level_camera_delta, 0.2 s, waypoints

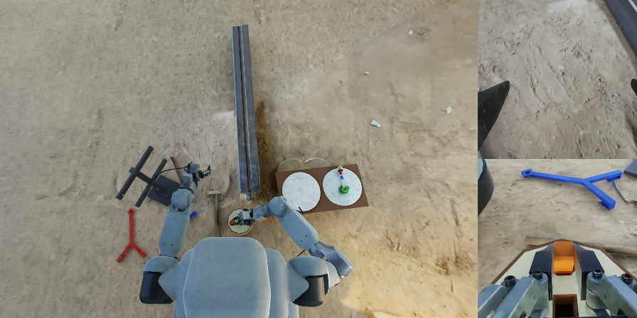R -50 1371 152, -80 57 -20, -23 1 97, 18. L -226 1278 466, 15 57 81, 99 -2 -17, 101. Camera 1516, -1 93 36, 100 1 0

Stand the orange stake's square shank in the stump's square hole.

R498459500500500501482 L500500500500500500500
